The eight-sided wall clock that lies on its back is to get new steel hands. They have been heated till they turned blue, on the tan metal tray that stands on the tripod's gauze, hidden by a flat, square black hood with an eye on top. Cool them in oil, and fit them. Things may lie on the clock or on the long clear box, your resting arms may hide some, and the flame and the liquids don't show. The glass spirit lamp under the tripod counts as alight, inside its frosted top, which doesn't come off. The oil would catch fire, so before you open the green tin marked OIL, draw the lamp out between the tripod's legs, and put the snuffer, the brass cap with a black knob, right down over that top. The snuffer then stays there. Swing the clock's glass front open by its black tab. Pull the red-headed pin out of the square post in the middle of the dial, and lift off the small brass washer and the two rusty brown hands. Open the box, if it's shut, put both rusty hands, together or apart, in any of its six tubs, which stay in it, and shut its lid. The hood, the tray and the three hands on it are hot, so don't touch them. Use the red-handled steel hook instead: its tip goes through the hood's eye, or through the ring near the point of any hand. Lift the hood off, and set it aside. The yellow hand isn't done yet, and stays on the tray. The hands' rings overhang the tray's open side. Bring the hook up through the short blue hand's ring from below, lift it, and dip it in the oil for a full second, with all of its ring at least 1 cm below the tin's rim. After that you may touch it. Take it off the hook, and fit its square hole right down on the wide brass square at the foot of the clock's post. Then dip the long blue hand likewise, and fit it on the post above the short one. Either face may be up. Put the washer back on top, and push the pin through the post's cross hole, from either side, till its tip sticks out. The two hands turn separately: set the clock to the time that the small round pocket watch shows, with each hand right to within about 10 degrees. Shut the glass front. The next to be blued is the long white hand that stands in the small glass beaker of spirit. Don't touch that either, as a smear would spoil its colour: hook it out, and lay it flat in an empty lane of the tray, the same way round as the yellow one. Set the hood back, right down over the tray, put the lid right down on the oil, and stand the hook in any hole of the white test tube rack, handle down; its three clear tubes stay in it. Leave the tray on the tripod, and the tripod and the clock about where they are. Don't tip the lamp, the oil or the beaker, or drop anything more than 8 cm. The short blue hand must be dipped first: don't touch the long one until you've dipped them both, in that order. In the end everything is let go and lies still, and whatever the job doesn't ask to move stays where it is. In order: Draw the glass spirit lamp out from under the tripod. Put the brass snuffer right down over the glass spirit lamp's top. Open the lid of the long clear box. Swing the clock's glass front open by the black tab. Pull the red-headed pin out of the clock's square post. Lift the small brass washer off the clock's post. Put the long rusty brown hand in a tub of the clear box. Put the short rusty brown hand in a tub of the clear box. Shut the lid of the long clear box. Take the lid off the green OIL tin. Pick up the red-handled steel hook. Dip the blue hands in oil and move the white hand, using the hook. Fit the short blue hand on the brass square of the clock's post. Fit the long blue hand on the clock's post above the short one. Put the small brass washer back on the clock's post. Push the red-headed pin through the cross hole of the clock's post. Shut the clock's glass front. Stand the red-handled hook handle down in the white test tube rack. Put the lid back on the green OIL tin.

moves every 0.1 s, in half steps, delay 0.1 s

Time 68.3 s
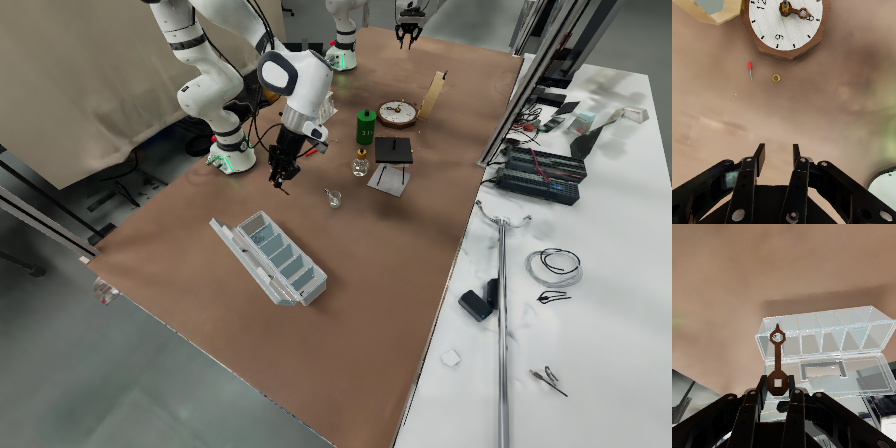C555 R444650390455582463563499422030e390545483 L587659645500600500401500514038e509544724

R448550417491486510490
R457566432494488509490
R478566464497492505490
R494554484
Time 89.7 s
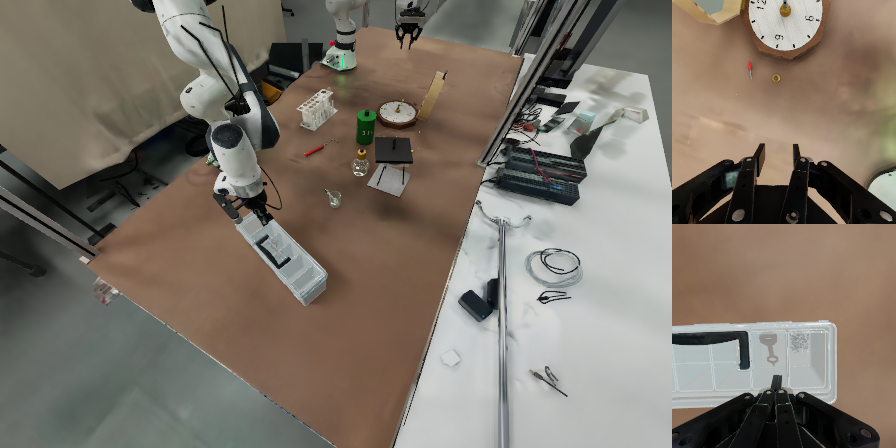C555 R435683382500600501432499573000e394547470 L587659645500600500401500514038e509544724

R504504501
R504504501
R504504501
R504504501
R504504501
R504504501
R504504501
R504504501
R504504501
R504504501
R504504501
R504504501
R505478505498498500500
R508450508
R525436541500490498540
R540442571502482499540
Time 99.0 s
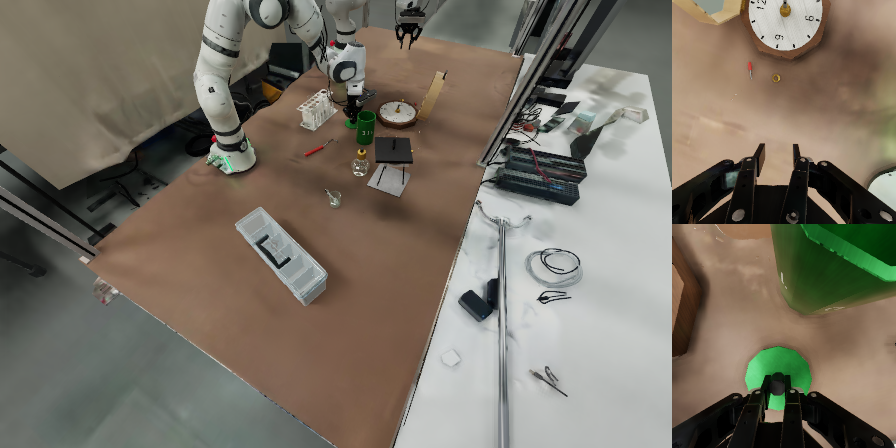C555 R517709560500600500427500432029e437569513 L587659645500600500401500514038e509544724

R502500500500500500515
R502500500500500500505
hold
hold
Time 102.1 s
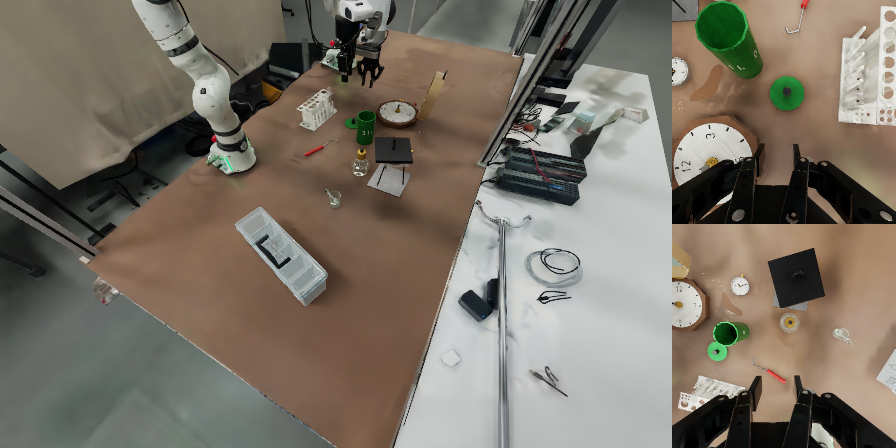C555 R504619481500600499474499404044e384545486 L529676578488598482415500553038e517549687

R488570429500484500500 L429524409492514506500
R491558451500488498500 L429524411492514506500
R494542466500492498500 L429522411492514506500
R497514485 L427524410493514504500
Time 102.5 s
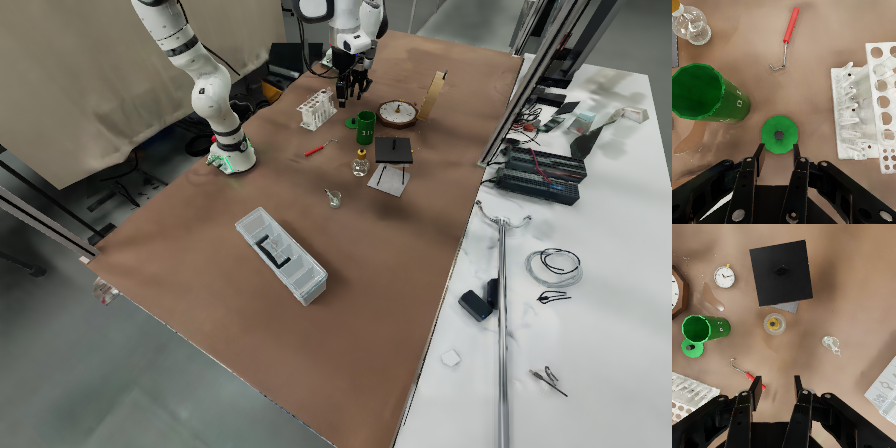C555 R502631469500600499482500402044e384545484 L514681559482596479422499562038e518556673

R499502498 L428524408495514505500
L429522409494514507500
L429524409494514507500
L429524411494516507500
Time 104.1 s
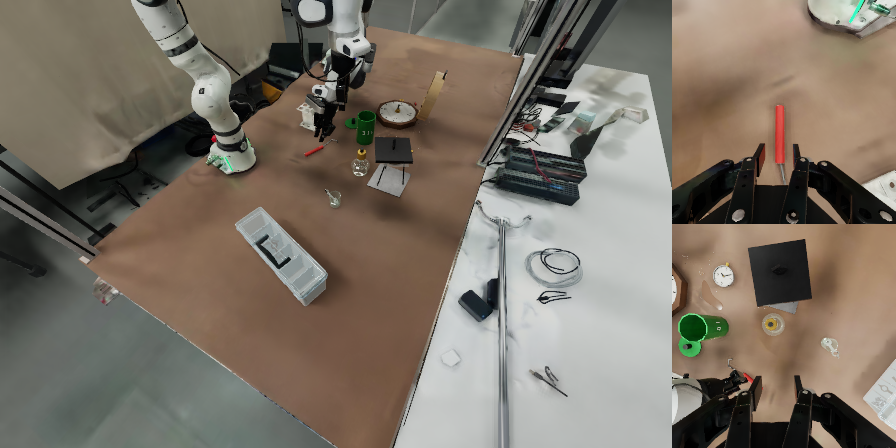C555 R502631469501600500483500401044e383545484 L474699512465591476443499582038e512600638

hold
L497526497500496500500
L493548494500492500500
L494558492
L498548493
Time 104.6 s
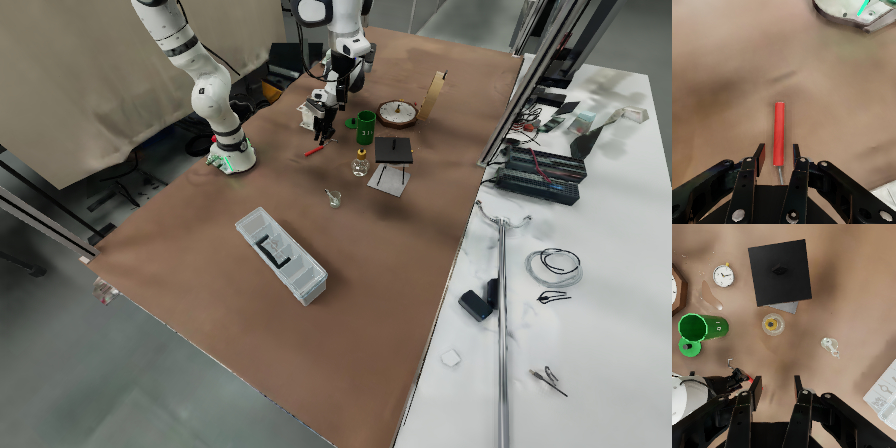C555 R502631469501600500483500401044e383545484 L472708511466591475440499580038e511603637

L503528497
L503520497
L499510498
hold
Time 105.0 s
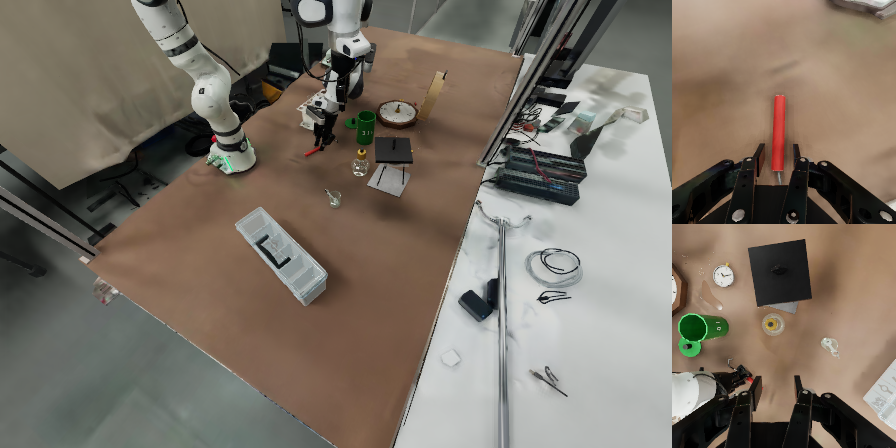C555 R502631469501600500483500401044e383545484 L473712511466591475440499580038e511607636

hold
hold
L500500500500500500462
L500500500500500500462
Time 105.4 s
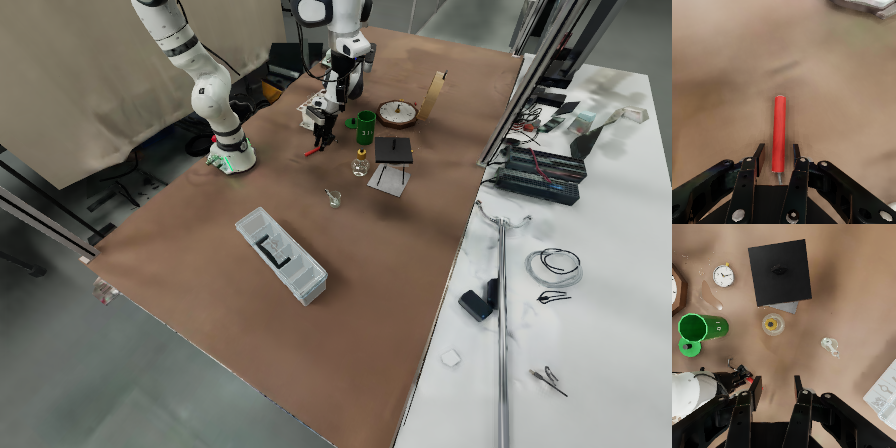C555 R502631469501600500483500401044e383545484 L473712511466591475440499580036e511607636

L500500500500500500464
L500500500500500500475
L500500500500500500484
L500500500500500500484
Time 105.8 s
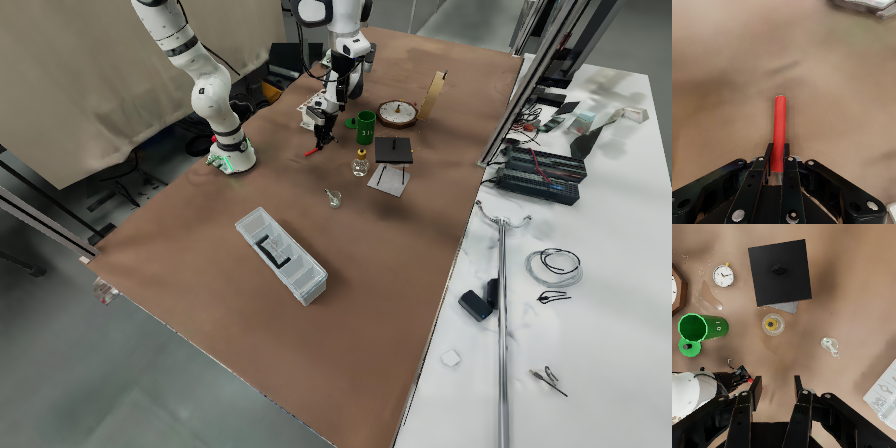C555 R502631469501600500483500401044e383545484 L473712511466591475440499580015e511606637

L500470500500500500484
L500442500
L518408512503494503490
L536398523507488504490
L563408536510482509490
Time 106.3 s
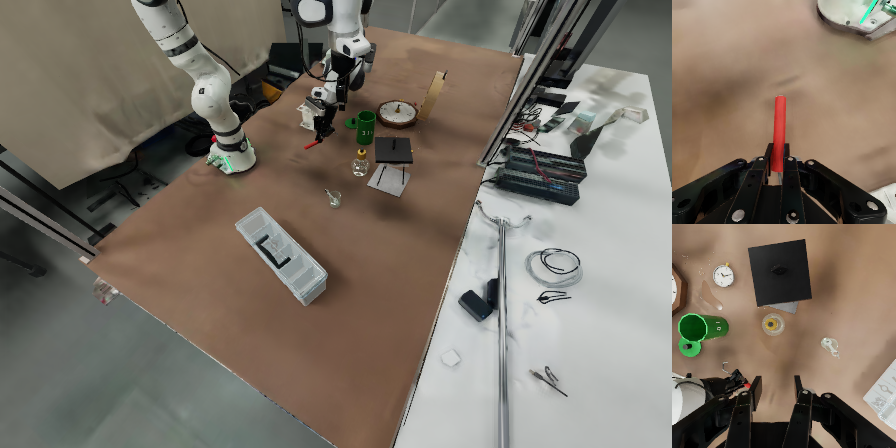C555 R502631469501600500483500401044e383545484 L476696512466591475436498577015e513596640

L572420544512478511490
L577428546511476513490
L574424545511474513490
L570420544511476513490
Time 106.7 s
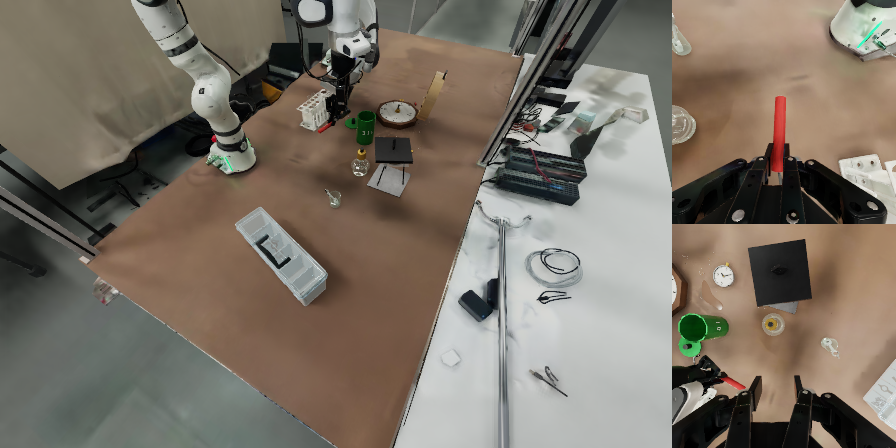C555 R502631469501600500483500401044e383545484 L492679519463590476424486563015e521581649

L572422544511476513490
R507500512511502505492 L574424545509474513490
R517498523521504507492 L572424544509474514490
R538496540534508512495 L570424544507476514490
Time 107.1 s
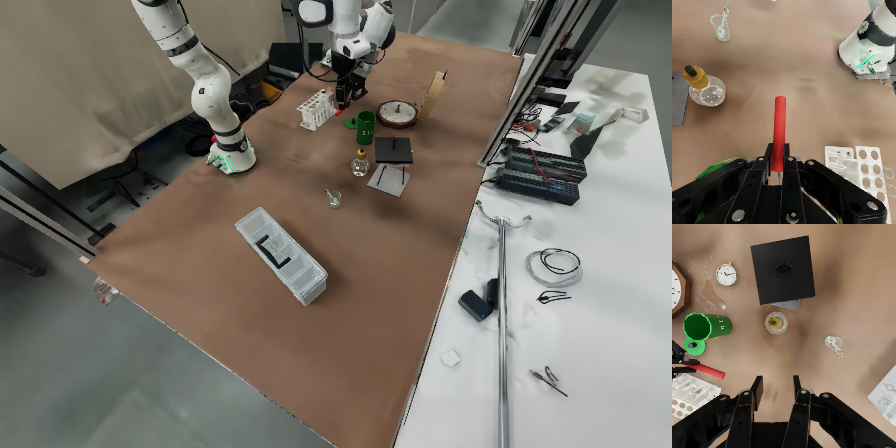C555 R503631472498600507481507402036e388545484 L508662528459588474415474546015e526569659

R549494553544512515500 L572424542506476516490
R556490565554514515500 L572422542506476516490
R559488564556514516500 L572422544506476516490
R556488565556514514500 L572422542504474515490
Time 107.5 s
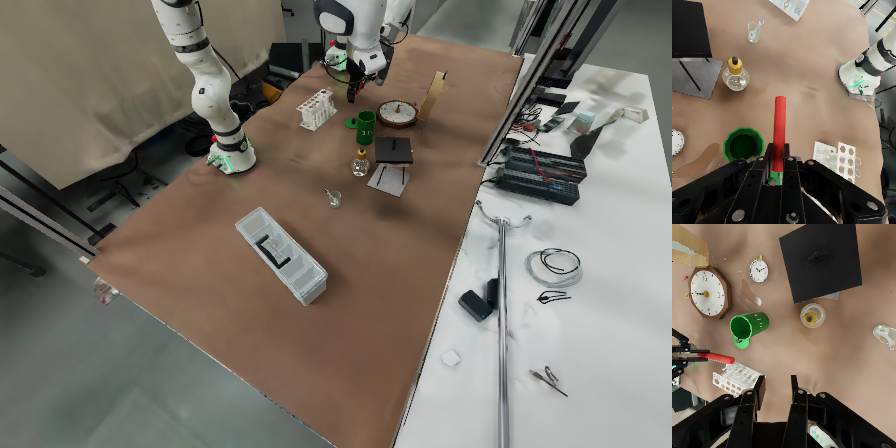C555 R513630485491589544469539413036e405548484 L525645535455584470412463528015e529561670

R558490566557514512500 L573424540504474515490
R558490566557514510500 L569428539504476515490
R556490565558514508500 L565428536503478515490
R558490566558516506500 L549446528501484513490
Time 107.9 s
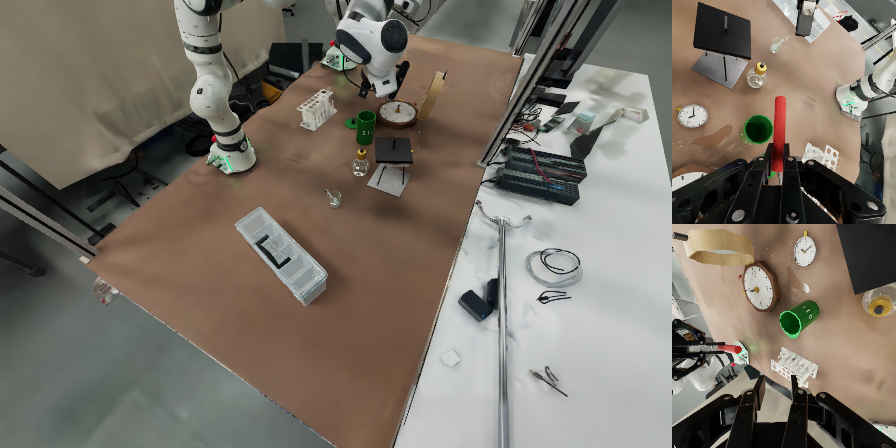C555 R524628499491562578457568441036e421554482 L540629543452580463413453511015e530556678

R556490567558516506500 L532462522502488509490
R554490565557514503500 L510486509501494504490
R554492565555514501500 L501494502
R548494555548512499500
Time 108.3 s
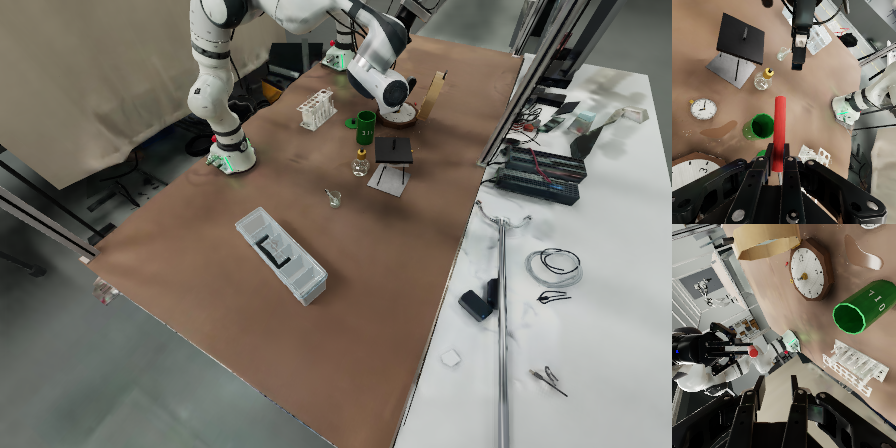C555 R536625513500523597450584480036e432561480 L545625546451578461414450506015e531554681

R539494544539510499500
R527494531527508500500
R519496523518506500500
R508500510508502500500
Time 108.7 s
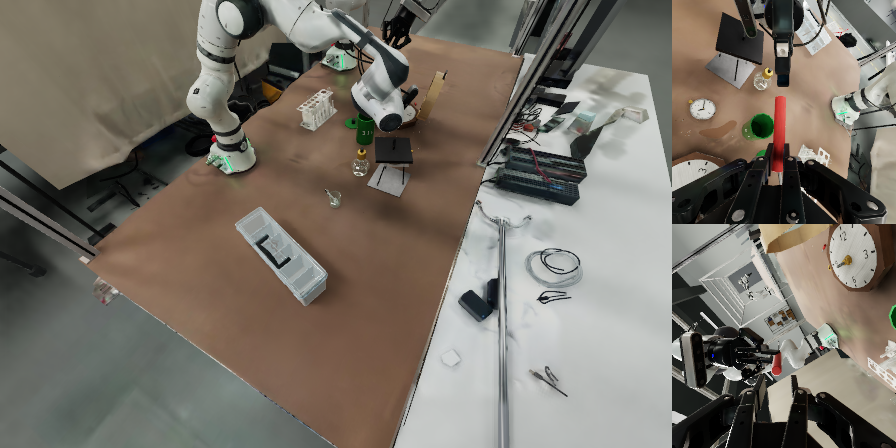C555 R542624520507501600450587503036e438565479 L544625546451578461414449506015e531554681

hold
hold
hold
R500504502
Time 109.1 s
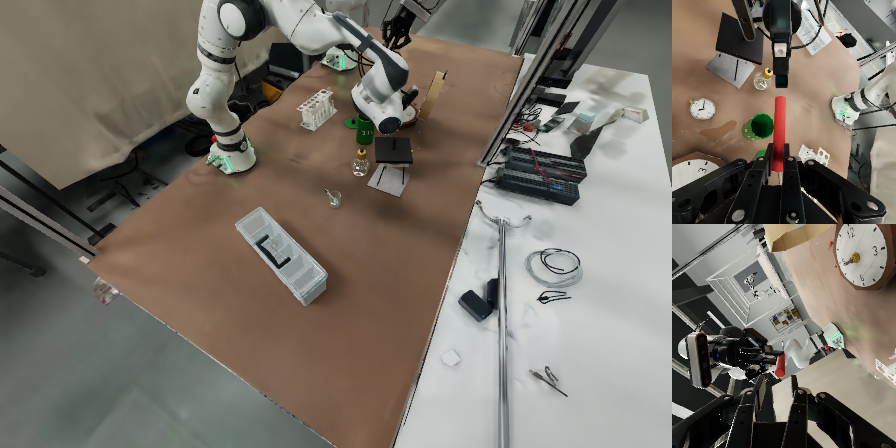C555 R543624520507500600450587504036e438566479 L545625546451578461414449506015e530554681

hold
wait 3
R503502523
R507502547
R510502562
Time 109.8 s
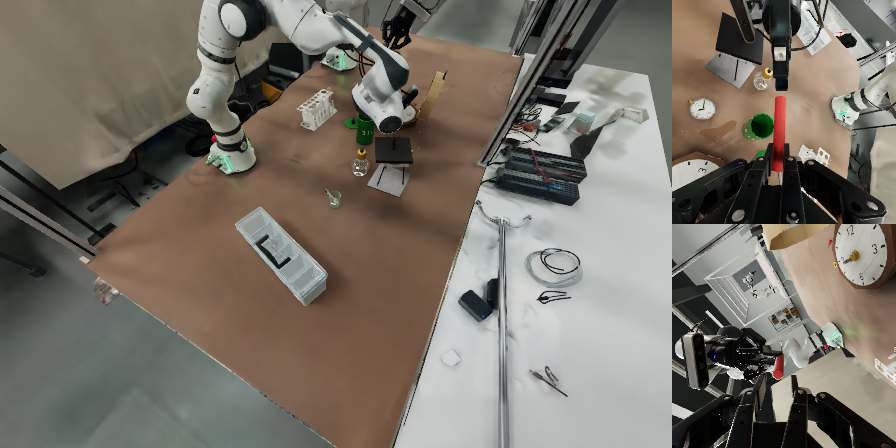C555 R543624525506500600450587503036e438566480 L545625546451578461414449506015e530554681

R507500555
R503498532
R502498519
R502498509
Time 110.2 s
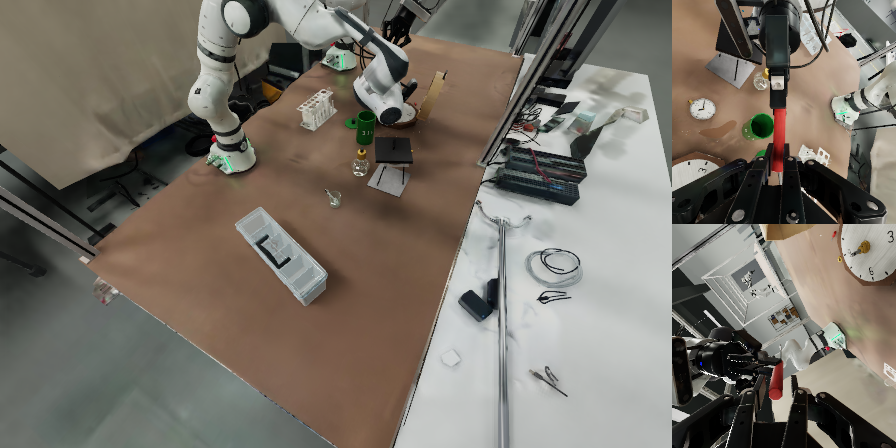C555 R544625533506500600450586503036e438565483 L545625546451578461414449506015e530554681

hold
hold
hold
R500500500500500498464
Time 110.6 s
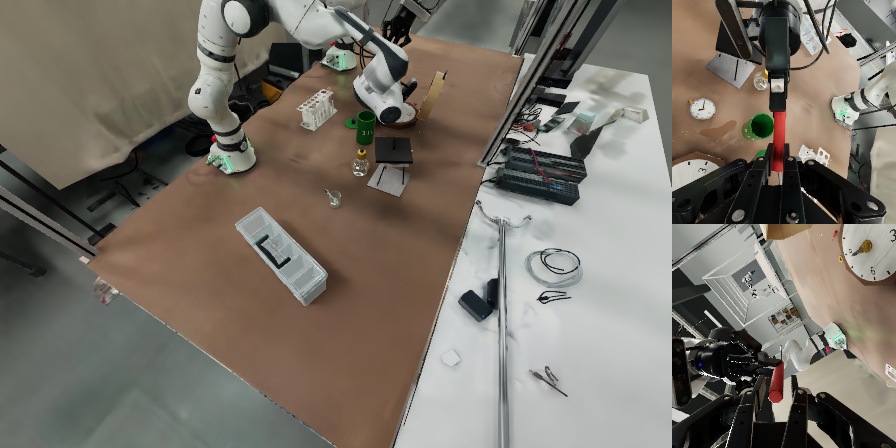C555 R544624534507500600450586503036e438565483 L545625546451578461414449506015e530554681

R500500500500500498464
R500500500500500500468
R500500500500500500478
R500500500500500500484
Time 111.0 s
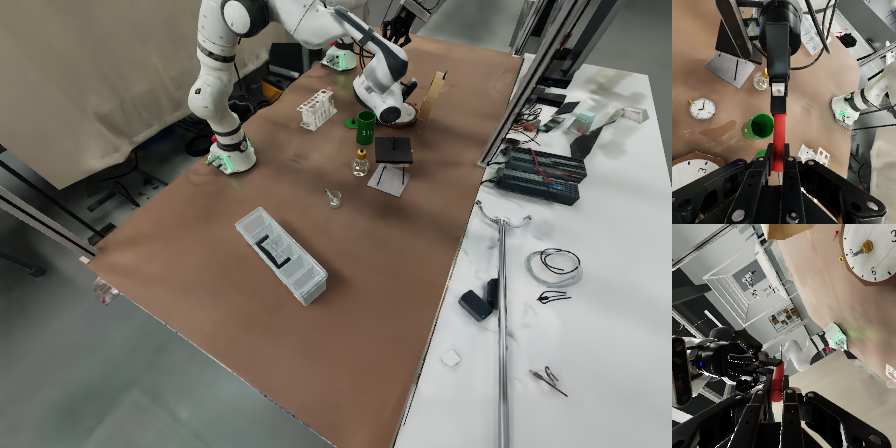C555 R544624534507500600450587503016e438565483 L544625546451578461414449506015e530554681

R500500500500500500484
R500500500500500500484 L500500500500500500521
L500500500500500500521
L500500500500500500521
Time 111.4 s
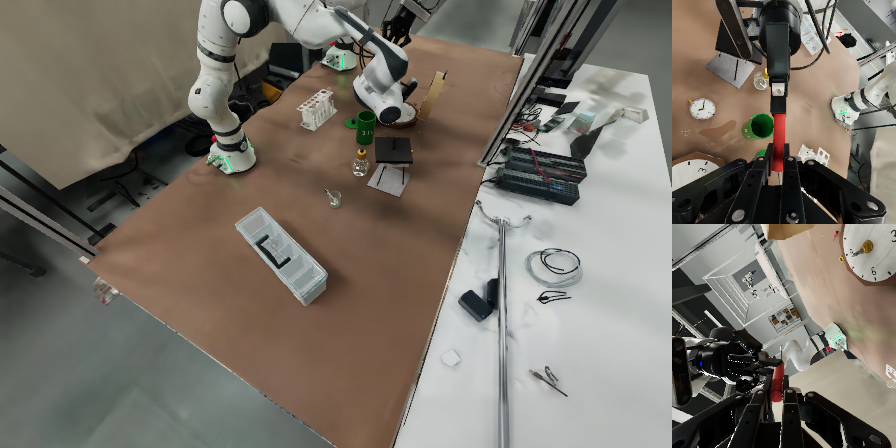C555 R544624534507500600450587503016e438565483 L544625546451578461414449506023e530554681

L500500500500500500512
hold
hold
hold
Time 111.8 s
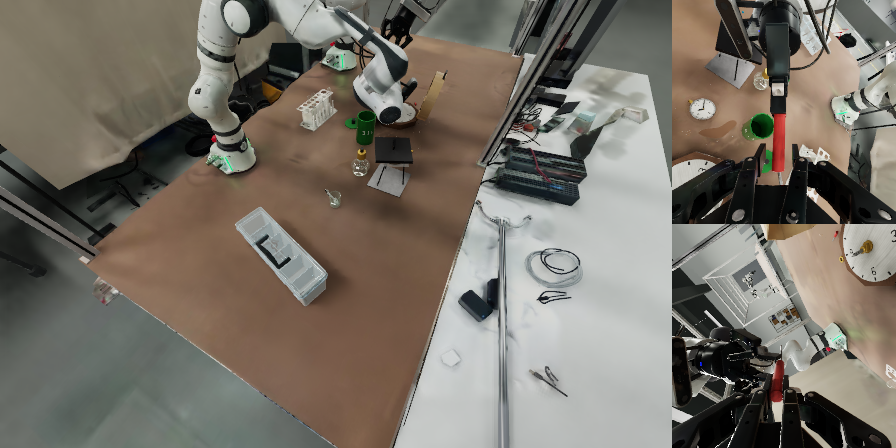C555 R544624534507500600450587503016e437564483 L544625546451578461414449506036e530553682

R496500483490496500490 L512480509
R494498466480494499490 L526458521
R489490436461488499490 L538442540502500499512
R486490422449486498490 L537444550505498497512
R484490412441482496490 L523484576511490488510
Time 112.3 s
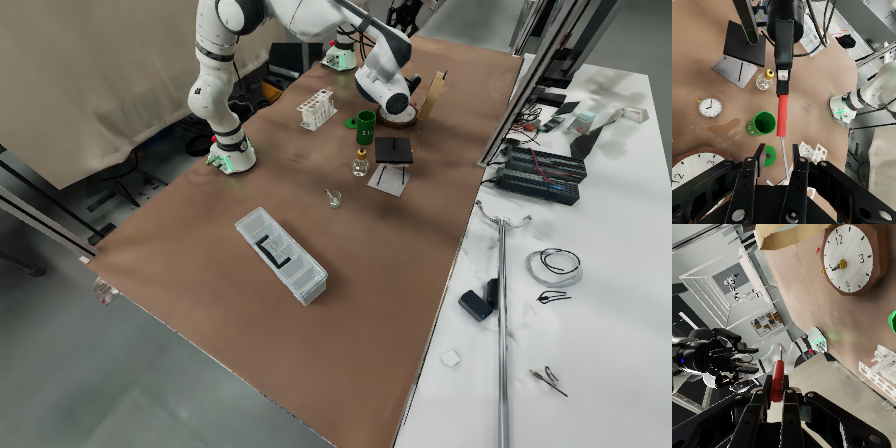C555 R542623522500525597452585478016e435563482 L551614553452579462413450505047e528551688

R485492410440482494490 L511516597517484481500
R483496407438482491490 L501534614520482478500
R484492406440482492490 L505530608520482478500
R481490407441482490490 L509530607519482480500
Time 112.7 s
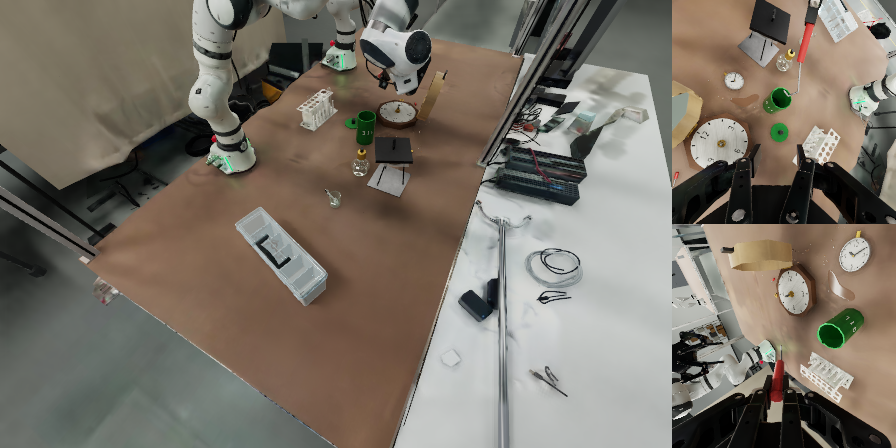C555 R539621502492565576463569437016e431560482 L553618575468589468408463489048e517545701

R484492406441482488490 L507530607519482480500
R484492406442482484490 L507528609521482480500
R484492404441484482490 L507528607523482481500
R482494403443484480490 L507528607523482483500
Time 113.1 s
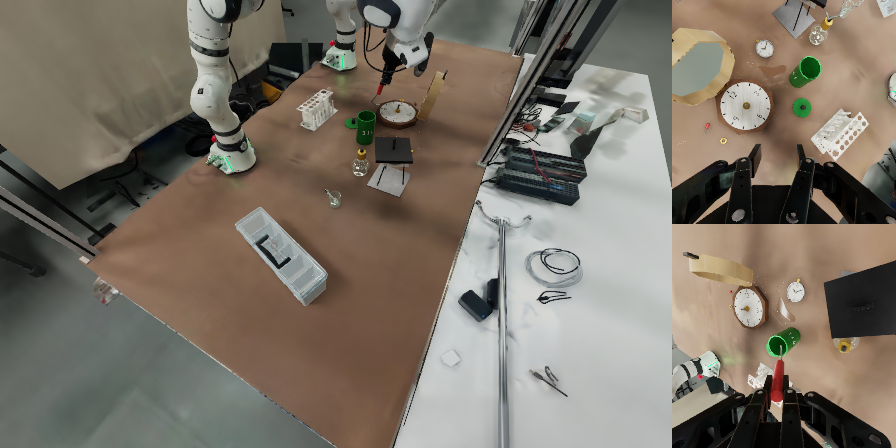C555 R536619481494591540479538410016e425556484 L555624598484597480406479472048e505544714

R481494407446484479490 L509528609523482483500
R485496418453486480490 L508524605522482485500
R488498431459488482490 L506524596522484487500
R498514456474492490490 L505518571517488490500
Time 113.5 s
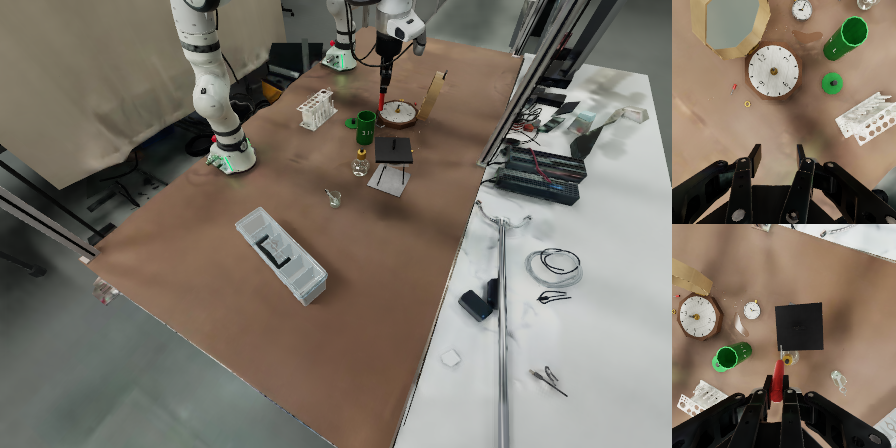C555 R534617464506600506493506400016e414550486 L556630620496600495410494458048e496545723

R507528473485496494490 L504514550512492493500
R509522488494498499490 L503504523505496495500
R506508493 L502502507
R498496500
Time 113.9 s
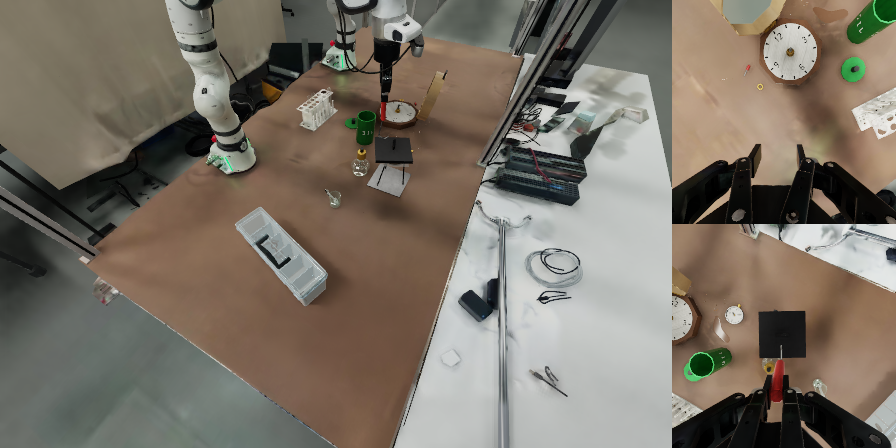C555 R535620461509600499495500400016e411549486 L556632626499600500411499454048e492546726

hold
hold
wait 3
R509516498
R517532496
